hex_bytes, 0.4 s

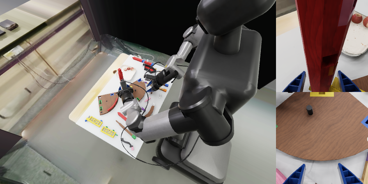R 79 862 547, -54 84 5, 11 1 99, 46. L -120 872 573, -26 44 86, 94 -10 33, 46. Camera 910, 0 86 51, 100 0 0

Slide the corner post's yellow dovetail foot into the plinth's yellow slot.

7D07FC8817BB7DB82A8D38107FB8088008008008BC
